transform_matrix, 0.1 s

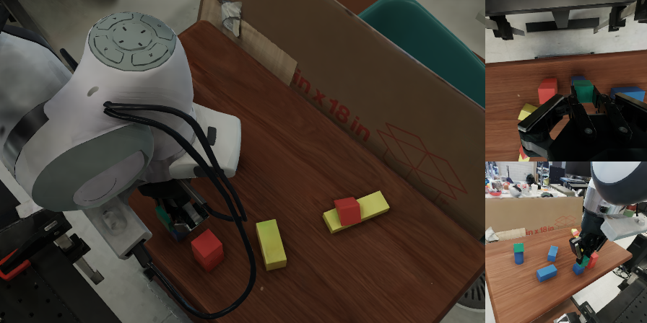R 468 57 69, -1 0 -100, 1 100 0, 29. Camera 328 -243 792, 31 36 -88, 75 -66 0
matrix: -1.000 0.010 -0.012 0.468 0.010 1.000 0.005 0.057 0.012 0.004 -1.000 0.069; gripper: 0.029

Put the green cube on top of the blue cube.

matrix: -1.000 0.011 0.000 0.474 0.011 1.000 0.001 0.056 0.000 0.001 -1.000 0.052; gripper: 0.000
